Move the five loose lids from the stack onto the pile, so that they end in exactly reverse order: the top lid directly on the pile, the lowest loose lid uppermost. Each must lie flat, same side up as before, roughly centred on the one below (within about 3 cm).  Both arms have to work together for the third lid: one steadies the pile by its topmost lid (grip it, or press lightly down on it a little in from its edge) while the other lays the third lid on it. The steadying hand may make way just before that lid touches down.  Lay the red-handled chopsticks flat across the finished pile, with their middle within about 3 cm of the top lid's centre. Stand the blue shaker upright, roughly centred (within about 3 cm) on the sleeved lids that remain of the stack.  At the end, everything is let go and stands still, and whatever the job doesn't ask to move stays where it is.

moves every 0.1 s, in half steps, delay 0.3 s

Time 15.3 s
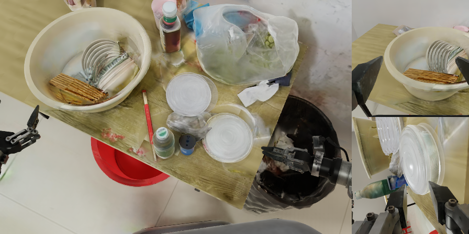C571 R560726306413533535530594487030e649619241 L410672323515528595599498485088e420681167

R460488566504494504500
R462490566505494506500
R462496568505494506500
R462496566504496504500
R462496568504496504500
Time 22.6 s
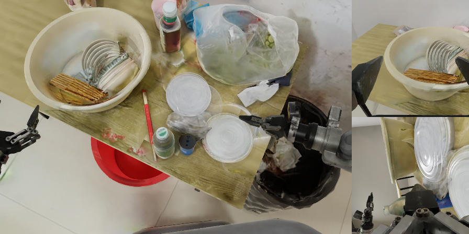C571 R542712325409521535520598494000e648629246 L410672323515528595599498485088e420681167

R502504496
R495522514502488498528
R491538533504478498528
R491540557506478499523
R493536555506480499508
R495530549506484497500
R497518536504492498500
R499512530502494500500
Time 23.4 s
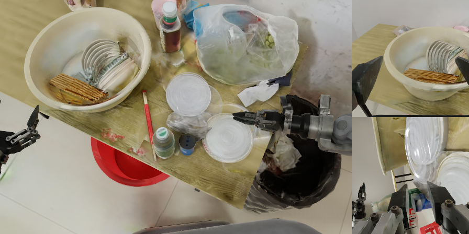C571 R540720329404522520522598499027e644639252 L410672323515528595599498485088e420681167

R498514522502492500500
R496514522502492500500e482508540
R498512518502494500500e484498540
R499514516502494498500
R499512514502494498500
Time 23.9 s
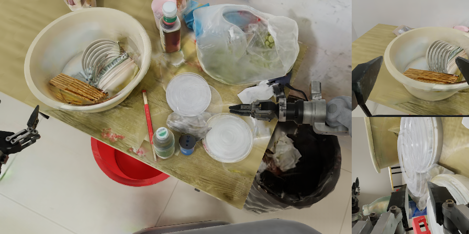C571 R539724335403522511522597503027e639648260 L410672323515528595599498485088e420681167

R497510514502494500500
R497510514502494500500
R499508510e489488529
R501502506e496484520
hold
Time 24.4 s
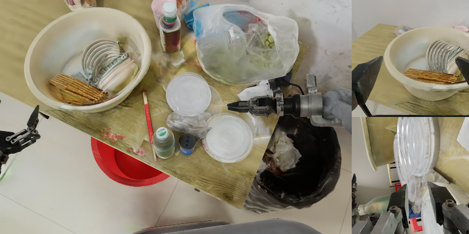C571 R539727338403522506523597506027e636649267 L410672323515528595599498485088e420681167

R500500504
R500500504
R500498504
hold
hold
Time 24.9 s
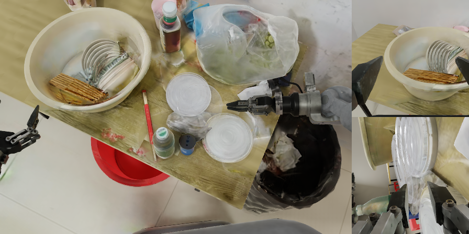C571 R538728339403523505523597506027e634647270 L410672323515528595599498485088e420681167

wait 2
R486500503
R475498508
R464496505
R460494504
R468492503e494486521
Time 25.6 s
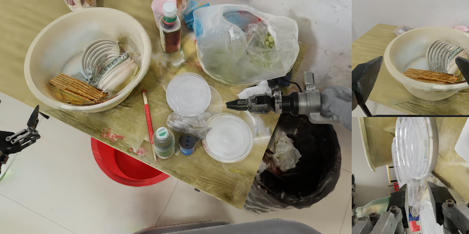C571 R537728340403523505523597506027e634647271 L410672323515528595599498485088e420681167

R474490502e494482523
R486492501502500500472
R490492501502500502472
R494492503502500502482
R498496502502500500486
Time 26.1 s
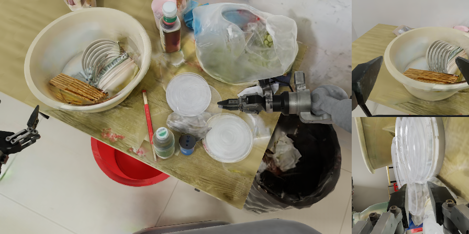C571 R532729340403523505524597506023e632647274 L410672323515528595599498485088e420681167

R498498502500500500486
R498498502500500500486
R498474502496504500490
R496450504494510501490
R498428504492514503490
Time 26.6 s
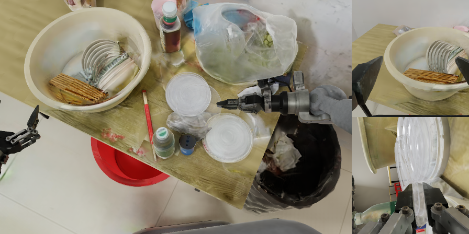C571 R531728340403522506523597506014e633646274 L410672323515528595599498485088e420681167

R500422502490514503488
R502450498496508502490
R500478496500502502490
R500498496500500500490
hold
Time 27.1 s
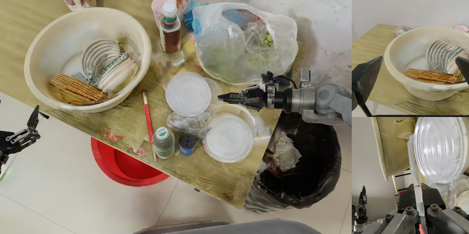C571 R530716341404523513522597497010e638639268 L410672323515528595599498485088e420681167

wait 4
R504498484500512500490
R509494469500526500490
R525500441496520500490
R534504429496512500490
R535504447498510500490
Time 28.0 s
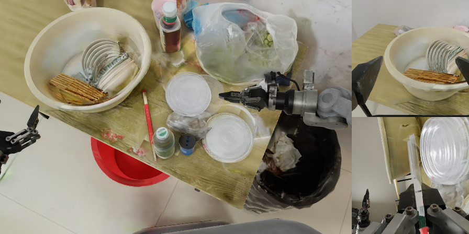C571 R531713341405522521522597497010e641637264 L410672323515528595599498485088e420681167

R535504445498506500490
R539504442498506500491
R543506442498508500491
R543508440498508500491
R542512438498510500491
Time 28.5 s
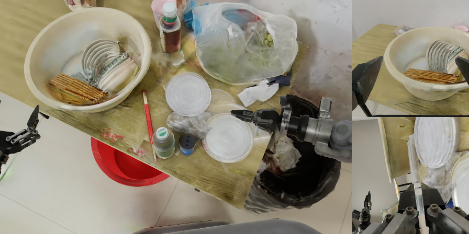C571 R539713327408522531521597494010e646629251 L410672323515528595599498485088e420681167

R539512442498510500491
R530530453
R523546464
R512544481
R505532491
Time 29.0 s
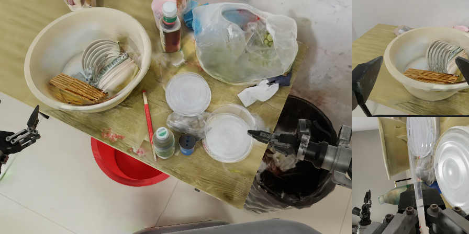C571 R549715314410522538521598493010e649622242 L410672323515528595599498485088e420681167

R502520498498500496522
R502520498495500490522
R500516500495500490518
R498508502495500492506
R500510502495500490500
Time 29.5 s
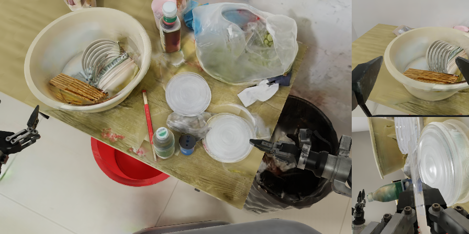C571 R551723310411525538523597491018e648623244 L410672323515528595599498485088e420681167

R500510502497500490500
R514506495
R529504487
R539508484
R539512484
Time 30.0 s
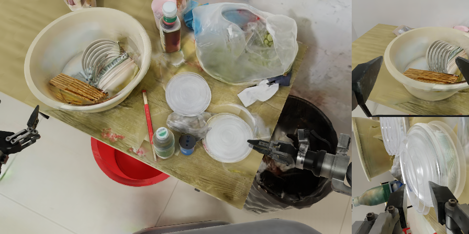C571 R552726310413534536531594488030e649622243 L410672323515528595599498485088e420681167

R531508487
R529490487
R529470487
R518476494
R504490502
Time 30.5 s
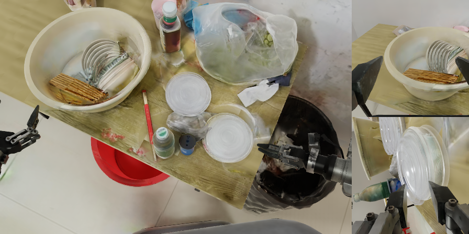C571 R559727307413534536531594488030e649620240 L410672323515528595599498485088e420681167

hold
hold
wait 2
R476498518497502494476
R451500537497504486476
R453490533499502490484 Le476472484
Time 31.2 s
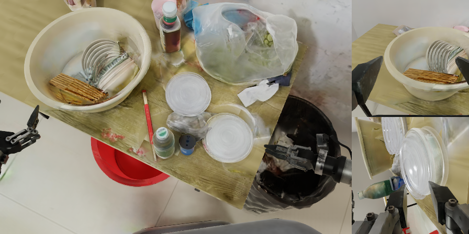C571 R562723306413534537532594487030e649616237 L410672323515528595599498485088e420681167

R451488533499502492500 Le468462481
R450498541499506486500 L500506498
R436490546499504486500
R454490526499502492500 Le472464484
R457490530501502492500 Le464454481
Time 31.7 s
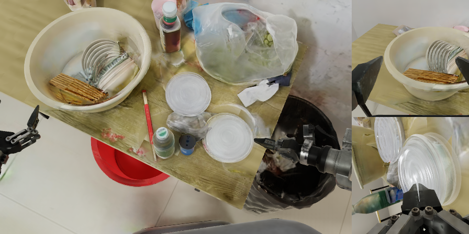C571 R554725313419545539542589483004e649617238 L410672323515528595599498485088e417677165

R451500539497504486500 L500504498
R434490546499504486500
R455488530499502492500
R454490526499500492500 Le469458487
R453500538497504486500 Le467454487
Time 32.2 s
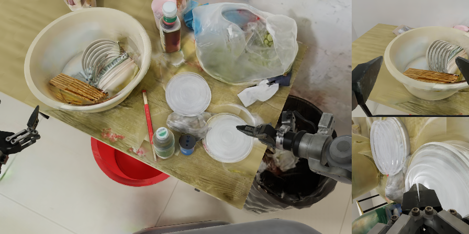C571 R542725323428556540552583479004e648622244 L410672323515528595599498485088e413673163

R432490547499504486500 L502506498
R455490530501502492500
R454490528499500492500e481542536
R455502536497504484500e471554551 Le477468492
R434494546497506486500 Le475464492
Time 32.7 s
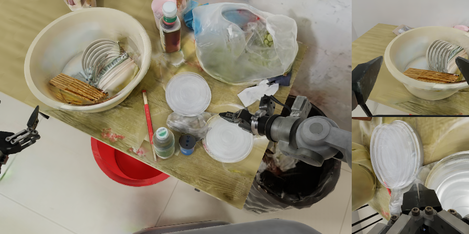C571 R530724332436564542560576476004e645631256 L410672323515528595599498485088e410668161

R456496528497502492500
R457492534499502492500
R458502542497506484500
R434494548499504486500 Le484476498
R457494532499502492500e458536544 Le482474496
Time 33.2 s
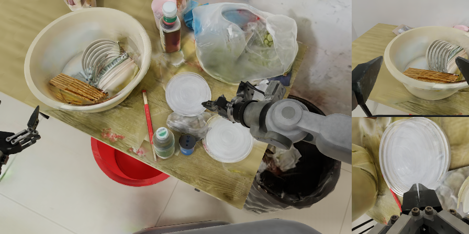C571 R520724340445572541568568472004e638641268 L410672323515528595599498485088e408664161

R461496534499502492500e452538541
R456504540497506486500
R438500546497506484500
R459494532499504490500
R461500534499502490500 L524502500500508500460
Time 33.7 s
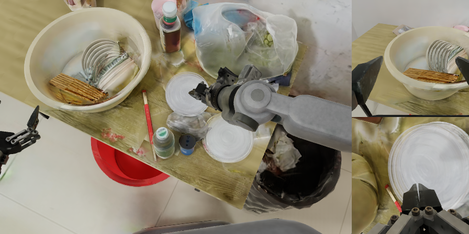C571 R509725349455579542574559468004e625649282 L410672323515528595599498485088e406662160

R458510540497504484500 L548504498498514500460e480476502
R442504546499506486500e407522553 L558508495496518500460e478474502
R461512532499504492500e436524528 L566508494496520502460
R477524514 L570510493496522502464
R493532509498502496500 L576510493496524500476
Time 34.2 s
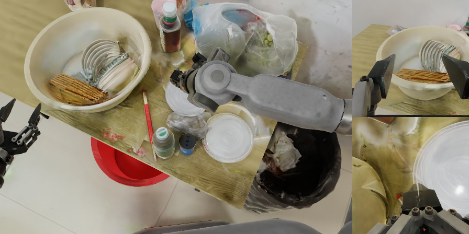C571 R497725358467585541580549464004e608652297 L416672323521529593598498479054e403659161

R494522505 L546508496498514500490
R498516500 L548506496498514502500
R506516497 L566508494498520502500
R506518497 L578508493498524500500
R504514498 L548506496498514500500
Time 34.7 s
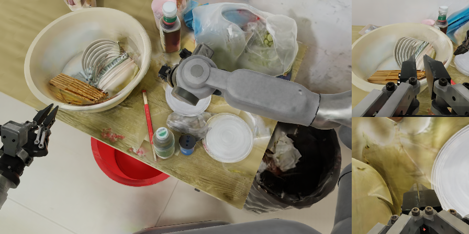C571 R492728362470586542580546463004e599656300 L431674322536532588593499463012e398655163

R512508495 L546504496498514500500
R519506490 L564506496496520502500
R523506488 L576508495496524502500
R515504493 L548504496498514500500
R515504491 L548504494498514500500
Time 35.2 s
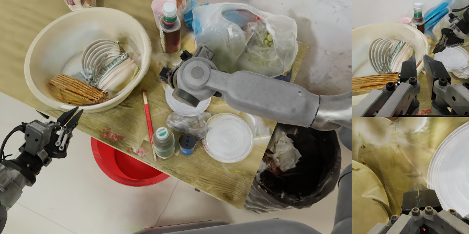C571 R493730362470586541581546463004e599656300 L447676321549534580586499448012e392653169

R517504488 L564506494498520500500
R521504488 L574506493498522500500
R515504493 L544508496498514500500
R515494493e513506489 L544508496498514502500
R517482490e517502488 L560510496496518502500
